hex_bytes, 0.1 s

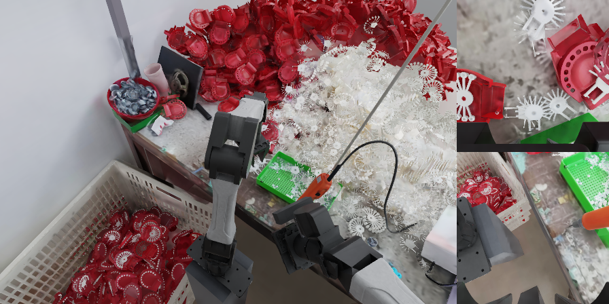R 166 745 265, -25 83 49, 89 0 46, 55. L 99 806 607, 2 99 13, 86 -8 51, 33. Camera 1302, 0 78 63, 100 0 0

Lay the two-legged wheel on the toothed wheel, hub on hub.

80080080080080080041F7FE7FE7F480080080089B
